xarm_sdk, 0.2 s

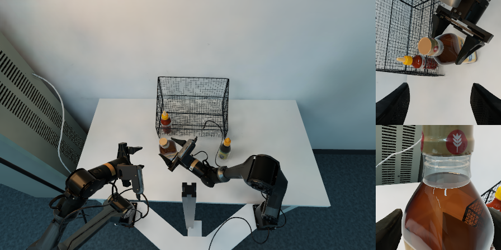R 234 121 181, 58 81 -6, 80 -57 19, 79. L 126 200 323, 62 -44 -66, -75 -6 -66, 58. Camera -166 18 1010, 53 2 -85, 2 -100 -1
right.set_servo_cartesian([233.8, 121.2, 181.1, 107.3, -78.6, 127.2])
right.set_gripper_position(674)
left.set_servo_cartesian([125.6, 199.8, 322.7, -134.6, -21.1, -105.7])
left.set_gripper_position(498)

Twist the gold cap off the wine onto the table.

right.set_servo_cartesian([207.1, 141.7, 178.2, 99.9, -67.5, 134.1])
right.set_gripper_position(334)
left.set_servo_cartesian([130.9, 197.6, 284.2, -142.5, -18.7, -102.6])
left.set_gripper_position(490)
